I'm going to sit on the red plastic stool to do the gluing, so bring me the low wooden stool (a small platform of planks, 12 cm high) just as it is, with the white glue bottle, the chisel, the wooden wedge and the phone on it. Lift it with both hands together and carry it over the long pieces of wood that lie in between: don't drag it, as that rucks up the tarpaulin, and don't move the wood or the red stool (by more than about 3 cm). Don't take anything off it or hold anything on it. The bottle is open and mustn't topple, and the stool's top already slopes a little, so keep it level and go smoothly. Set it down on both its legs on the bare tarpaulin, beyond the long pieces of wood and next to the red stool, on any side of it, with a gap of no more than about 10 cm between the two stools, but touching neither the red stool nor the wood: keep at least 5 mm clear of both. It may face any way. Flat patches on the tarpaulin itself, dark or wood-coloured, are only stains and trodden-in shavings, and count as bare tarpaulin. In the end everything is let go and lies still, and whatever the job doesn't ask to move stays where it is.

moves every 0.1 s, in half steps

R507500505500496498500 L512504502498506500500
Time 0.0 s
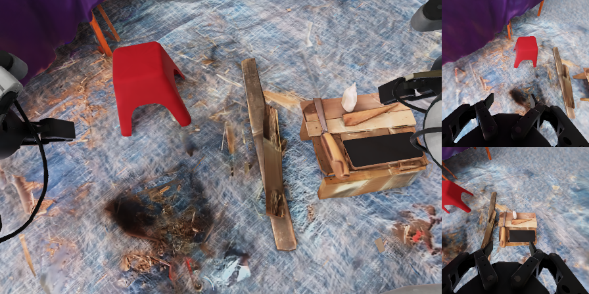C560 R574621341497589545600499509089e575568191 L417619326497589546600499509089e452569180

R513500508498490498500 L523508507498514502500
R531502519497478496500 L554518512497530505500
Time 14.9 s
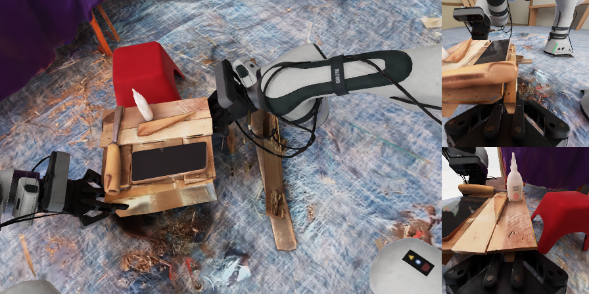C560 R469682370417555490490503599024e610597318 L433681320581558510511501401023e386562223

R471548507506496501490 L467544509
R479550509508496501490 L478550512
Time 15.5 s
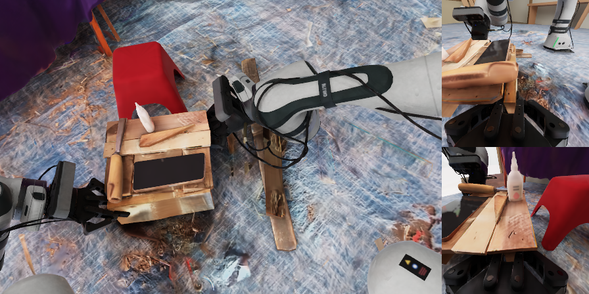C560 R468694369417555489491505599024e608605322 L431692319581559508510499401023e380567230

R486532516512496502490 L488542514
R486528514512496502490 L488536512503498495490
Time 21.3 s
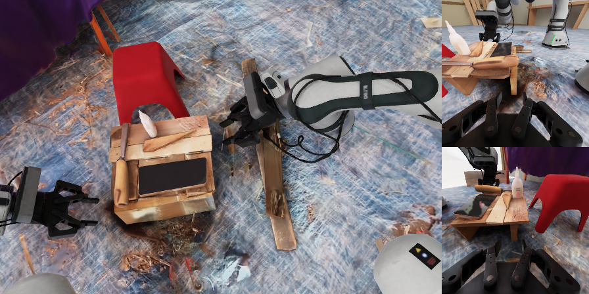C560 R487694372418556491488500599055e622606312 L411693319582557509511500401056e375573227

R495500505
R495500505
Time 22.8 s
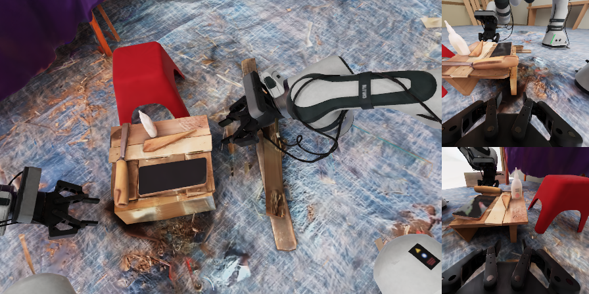C560 R487694373417555491489500599055e621606313 L411694319582557509510500401056e375573227

hold
hold
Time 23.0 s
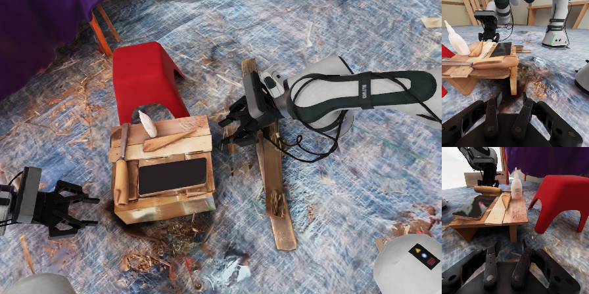C560 R487694373417555491489500599055e621606313 L411694319582557509510500401056e375573227

done
